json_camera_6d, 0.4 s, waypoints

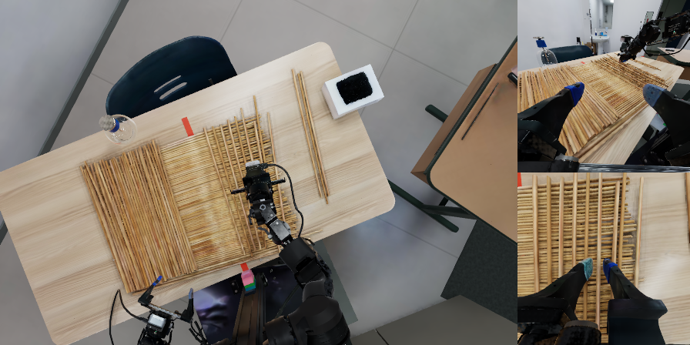R -13 -9 1313, -14 -59 79, 97 -22 0, 14. L -242 325 1208, 36 -93 1, 93 36 -4, 91. Camera 1356, 0 -4 -100
{"right": {"position": [-0.013, -0.009, 1.313], "rotation": [-0.175, -0.773, -0.610, 0.975, -0.223, 0.004], "gripper": 0.014}, "left": {"position": [-0.242, 0.325, 1.208], "rotation": [-0.034, -0.019, -0.999, 0.931, 0.363, -0.038], "gripper": 0.091}}

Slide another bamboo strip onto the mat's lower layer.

{"right": {"position": [-0.012, -0.008, 1.327], "rotation": [-0.172, -0.773, -0.610, 0.975, -0.223, 0.008], "gripper": 0.013}, "left": {"position": [-0.242, 0.325, 1.208], "rotation": [-0.034, -0.019, -0.999, 0.931, 0.363, -0.038], "gripper": 0.091}}
